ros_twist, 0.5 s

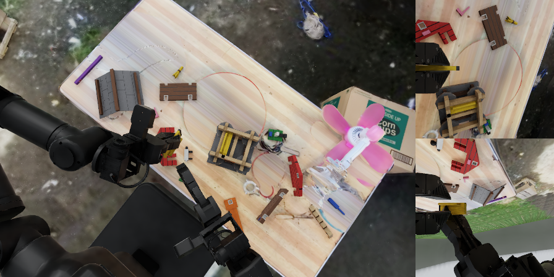R 325 74 238, 30 90 -32, 27 24 93, 20. L 385 157 219, 47 -7 -88, 21 -96 18, 8. Camera 342 -12 985, 14 11 -98, 62 -78 0

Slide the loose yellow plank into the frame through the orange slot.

right_twist: {linear: {x: 0.000, y: 0.001, z: 0.001}, angular: {x: 0.00, y: 0.00, z: 0.00}}
right_gripper: {position: 0.020}
left_twist: {linear: {x: -0.001, y: 0.000, z: -0.001}, angular: {x: 0.00, y: 0.00, z: 0.00}}
left_gripper: {position: 0.000}
